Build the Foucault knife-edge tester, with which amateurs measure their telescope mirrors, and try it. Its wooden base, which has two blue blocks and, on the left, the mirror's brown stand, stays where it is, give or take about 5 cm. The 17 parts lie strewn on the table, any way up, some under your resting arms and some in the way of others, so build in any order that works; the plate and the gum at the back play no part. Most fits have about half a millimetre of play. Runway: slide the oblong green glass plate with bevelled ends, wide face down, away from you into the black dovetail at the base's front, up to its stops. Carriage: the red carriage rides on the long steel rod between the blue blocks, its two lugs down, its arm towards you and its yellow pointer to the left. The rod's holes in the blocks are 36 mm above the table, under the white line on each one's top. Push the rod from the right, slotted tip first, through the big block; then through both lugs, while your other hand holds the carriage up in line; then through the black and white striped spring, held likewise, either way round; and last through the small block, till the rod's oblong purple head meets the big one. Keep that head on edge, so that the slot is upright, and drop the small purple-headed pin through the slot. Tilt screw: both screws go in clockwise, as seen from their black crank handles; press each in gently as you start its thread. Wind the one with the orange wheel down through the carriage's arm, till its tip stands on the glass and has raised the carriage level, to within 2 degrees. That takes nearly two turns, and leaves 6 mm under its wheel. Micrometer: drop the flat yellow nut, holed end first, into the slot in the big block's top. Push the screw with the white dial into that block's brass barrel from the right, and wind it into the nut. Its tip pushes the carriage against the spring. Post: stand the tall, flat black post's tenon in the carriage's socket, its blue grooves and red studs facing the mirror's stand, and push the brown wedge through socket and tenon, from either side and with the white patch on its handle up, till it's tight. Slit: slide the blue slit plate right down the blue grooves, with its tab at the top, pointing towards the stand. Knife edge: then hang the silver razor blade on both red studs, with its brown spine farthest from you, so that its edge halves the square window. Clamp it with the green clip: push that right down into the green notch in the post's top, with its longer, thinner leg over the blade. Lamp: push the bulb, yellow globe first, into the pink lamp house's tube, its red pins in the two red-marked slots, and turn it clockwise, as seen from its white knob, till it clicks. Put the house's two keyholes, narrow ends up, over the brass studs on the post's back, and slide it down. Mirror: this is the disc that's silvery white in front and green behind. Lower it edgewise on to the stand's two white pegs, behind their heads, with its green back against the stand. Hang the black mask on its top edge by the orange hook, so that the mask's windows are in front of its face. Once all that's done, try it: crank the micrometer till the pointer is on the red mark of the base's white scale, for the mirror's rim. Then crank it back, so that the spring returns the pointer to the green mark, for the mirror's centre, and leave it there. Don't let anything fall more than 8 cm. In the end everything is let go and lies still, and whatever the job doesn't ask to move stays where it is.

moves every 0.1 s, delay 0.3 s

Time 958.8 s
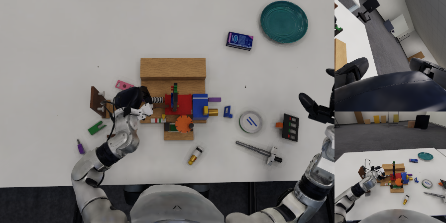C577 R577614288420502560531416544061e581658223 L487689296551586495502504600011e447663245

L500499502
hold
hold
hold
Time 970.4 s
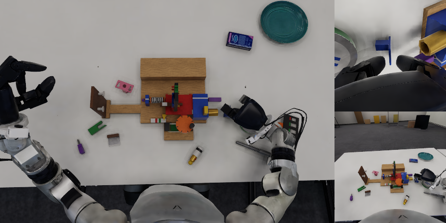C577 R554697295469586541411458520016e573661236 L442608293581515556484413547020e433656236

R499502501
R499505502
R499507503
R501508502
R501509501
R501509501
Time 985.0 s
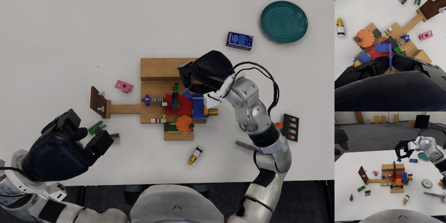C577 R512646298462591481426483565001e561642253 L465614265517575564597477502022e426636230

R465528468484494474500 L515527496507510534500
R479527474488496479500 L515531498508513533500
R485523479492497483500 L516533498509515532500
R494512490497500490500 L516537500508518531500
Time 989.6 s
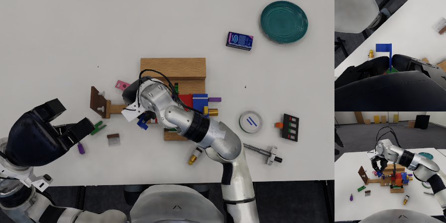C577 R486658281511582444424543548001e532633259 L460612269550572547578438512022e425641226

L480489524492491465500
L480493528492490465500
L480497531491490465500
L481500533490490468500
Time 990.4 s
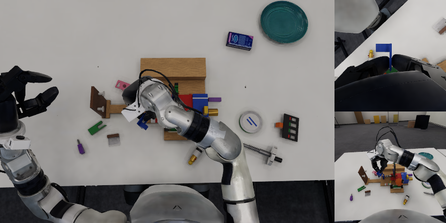C577 R486658281511582444424543548001e532633259 L444608289581522554495410544022e428651228

L505495497
L505495497
L506495497
L505496497
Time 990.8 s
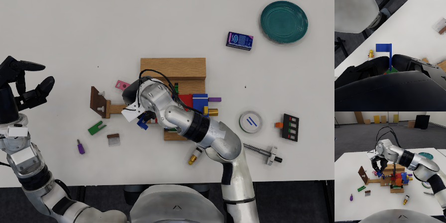C577 R486658281511582444424543548001e532633259 L441609294581515557482414548022e429652230

L503496498
L502497499
hold
hold
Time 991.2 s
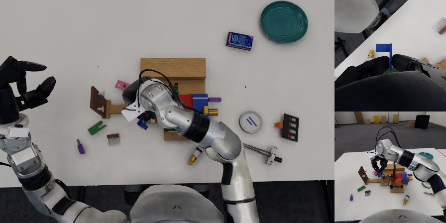C577 R486658281511582444424543548001e532633259 L442609293581515556483414548022e429652230

hold
R500493505498501512500
R500486509496502525500
R503479513495504535500
R506474514497505538500
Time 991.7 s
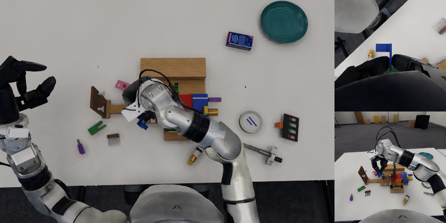C577 R486658281510582444424542549001e533633259 L442608293581515556483413547022e429652230

R513470517500507538500
R518468519502509537500
R526466521505511536500
R533465521507513535500
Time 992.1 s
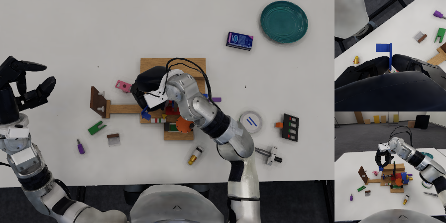C577 R489652287475578442418514555001e542638260 L442608293581515556483413547022e429652230

R543465521509516533500
R548466520511518531500
R555467516513519529500
R559468513514520527500
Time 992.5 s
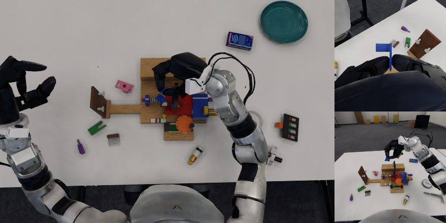C577 R500643296436563455431479569001e553646257 L442608293581515556483413547022e429652230

R563469507515521523500
R564470503515521521500
R566472496516522517500
R566473492517522515500
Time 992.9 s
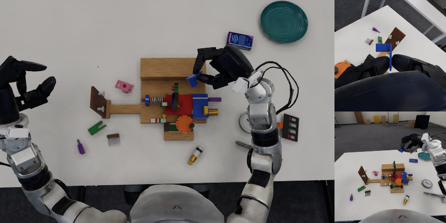C577 R521634303411543484463452579001e563652250 L442608293581515556483413547022e429652230

R565474485518522512500e515514477
R564473481519522511500e512513478
R563473475519523507500
R561473471518524504500
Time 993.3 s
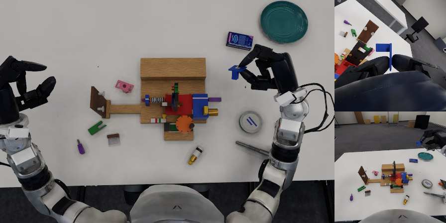C577 R546627303405525518497434575001e571657242 L442608293581515556483413547022e429652230

R551474469517521502500
R542477469515518501500
R523486479509511499500
R509493489505505498500
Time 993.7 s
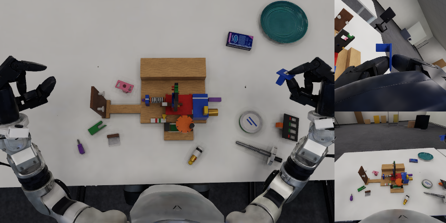C577 R568619296413509548523422558001e575661234 L442608293581515556483413547022e429652230

R499498496
R498500498
R498501499
R498502499
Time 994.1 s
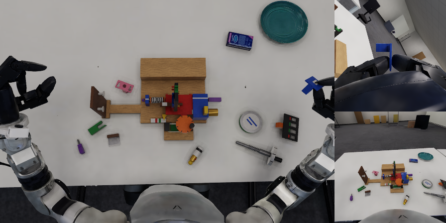C577 R577614289420502559531416545001e577661230 L442608293581515556483413547022e429652230

R498501499
R498501499
hold
hold
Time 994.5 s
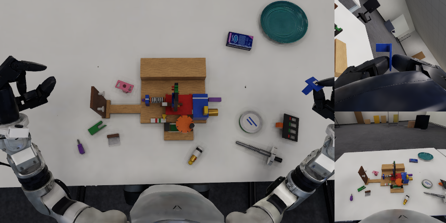C577 R577614289420503560530416545001e577661230 L442608293581515556483413547022e429652230

hold
hold
R479505512493492499500 L491499493
R458509524486484497500 L482497486
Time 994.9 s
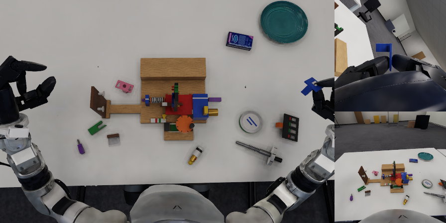C577 R577614289420504560530416545001e577661230 L442608293581515556483413547022e429652230

R439512528480477495500 L484498480504500508500
R432517526477475493500 L492499477508501515500
R428520518476474491500 L509504480513502525500
R427521512476474489500 L521507483516502531500
R427523504476475486500 L528511486517503534500
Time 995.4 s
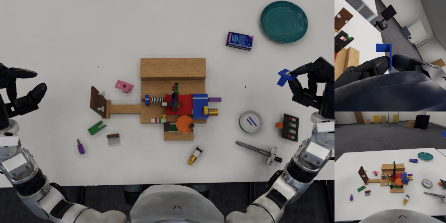C577 R562616296411516542515423561001e576657235 L439607289581517556488411545022e428651228

R427524498476475483500 L529514487516504535500
R431526489476477480500 L530516487516506536500
R436527484477479477500 L529517488515506536500
R444530478478481474500 L526518489514507535500
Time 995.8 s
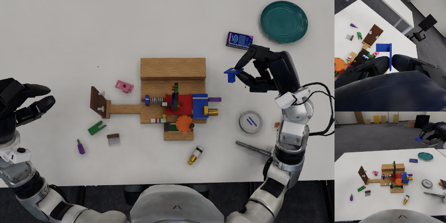C577 R535623300407537505482443580001e571650245 L445608282574533558522406525022e428652227

R450531476480483472500 L524519490512507535500
R460533474482487469500 L523519491511508535500
R466533473483489467500 L521520492510509535500
R475535473486493465500 L520520493509509535500
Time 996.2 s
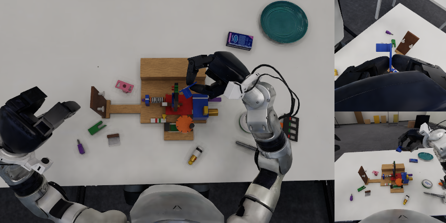C577 R512632293425558468446476581001e563642253 L456613276561549562562421502022e428649229

R481536474487495465500 L519521494507509535500
R490534479491499466500 L518521495507508535500
R494531482493501468500 L518522495507509535500
R498517491497502481500 L518523494509510535500
